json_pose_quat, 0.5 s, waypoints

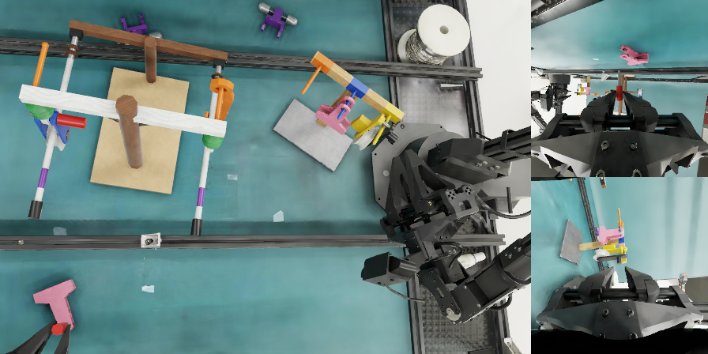R -13 -349 161, 95 29 -8, 12 -13 98, 24. L -232 116 100, 80 -35 -49, 36 93 -6, 12. Camera -171 -3 758, 22 -22 -95, -3 -97 22
{"right": {"position": [-0.013, -0.349, 0.161], "rotation": [0.359, 0.482, 0.554, 0.576], "gripper": 0.024}, "left": {"position": [-0.232, 0.116, 0.100], "rotation": [0.492, 0.143, 0.850, -0.120], "gripper": 0.012}}

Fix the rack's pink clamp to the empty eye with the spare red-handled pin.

{"right": {"position": [-0.018, -0.333, 0.154], "rotation": [0.332, 0.624, 0.417, 0.572], "gripper": 0.037}, "left": {"position": [-0.186, 0.087, 0.125], "rotation": [0.466, 0.008, 0.844, -0.267], "gripper": 0.000}}
